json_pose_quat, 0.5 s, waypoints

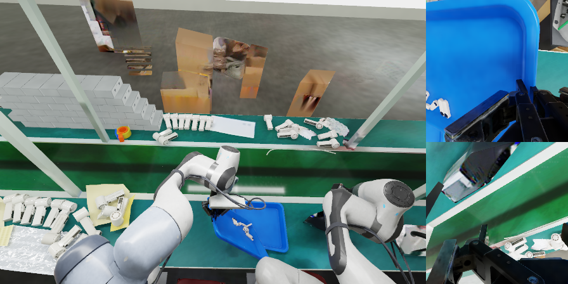R 299 -581 399, 39 -27 -88, 58 82 1, 88. L 238 -21 296, -41 14 -90, -9 98 19, 7. Camera -69 10 1149, 66 -2 -75, 1 -100 3
{"right": {"position": [0.299, -0.581, 0.399], "rotation": [0.236, 0.295, 0.923, -0.072], "gripper": 0.088}, "left": {"position": [0.238, -0.021, 0.296], "rotation": [0.204, 0.064, -0.973, -0.086], "gripper": 0.007}}

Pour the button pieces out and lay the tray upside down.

{"right": {"rotation": [0.237, 0.295, 0.923, -0.072]}, "left": {"position": [0.247, -0.073, 0.339], "rotation": [0.279, 0.155, -0.938, -0.138], "gripper": 0.000}}
